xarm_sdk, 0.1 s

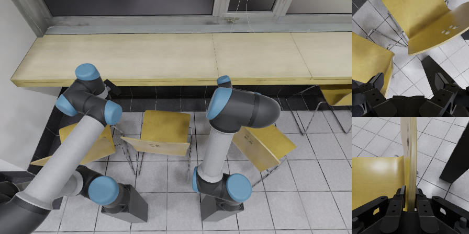R 446 -410 61, -45 -37 -81, -49 86 -12, 13. L 338 299 316, 2 0 -100, -67 -75 -2, 85. Camera -187 -21 1090, 54 0 -84, -2 -100 -1
right.set_servo_cartesian([445.9, -409.9, 61.1, -171.4, -35.1, -155.2])
right.set_gripper_position(128)
left.set_servo_cartesian([337.9, 298.9, 315.9, -179.1, -1.0, -41.8])
left.set_gripper_position(849)

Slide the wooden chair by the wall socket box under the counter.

right.set_servo_cartesian([432.2, -389.1, 61.9, -171.1, -34.7, -151.4])
right.set_gripper_position(0)
left.set_servo_cartesian([337.9, 298.9, 315.8, -179.1, -1.0, -41.8])
